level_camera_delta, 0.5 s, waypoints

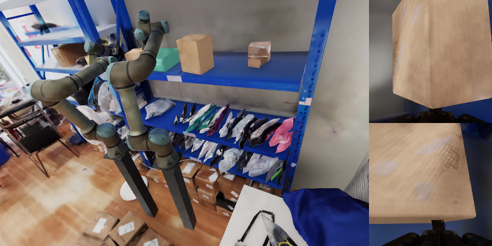R -371 382 1547, -26 84 48, 37 -37 85, 0. L -555 381 1549, 48 51 71, -20 85 -48, 0. Camera 470, -11 59 80, 98 19 0

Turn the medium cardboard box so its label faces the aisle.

R496499513507479495499 L501499472494479499499
